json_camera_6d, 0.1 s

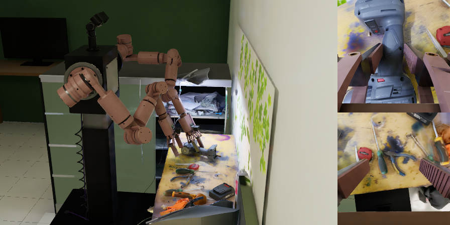R 52 188 1790, 40 89 22, -23 34 -91, 81. L 167 191 2041, 44 90 0, -58 29 -76, 37. Camera 931, 0 -94 -34
{"right": {"position": [0.052, 0.188, 1.790], "rotation": [0.884, -0.316, -0.344, -0.235, 0.337, -0.912], "gripper": 0.081}, "left": {"position": [0.167, 0.191, 2.041], "rotation": [0.683, -0.335, -0.649, -0.580, 0.291, -0.761], "gripper": 0.037}}

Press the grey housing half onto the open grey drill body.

{"right": {"position": [0.052, 0.188, 1.790], "rotation": [0.884, -0.316, -0.344, -0.235, 0.337, -0.912], "gripper": 0.081}, "left": {"position": [0.166, 0.191, 2.041], "rotation": [0.686, -0.335, -0.646, -0.577, 0.289, -0.764], "gripper": 0.027}}
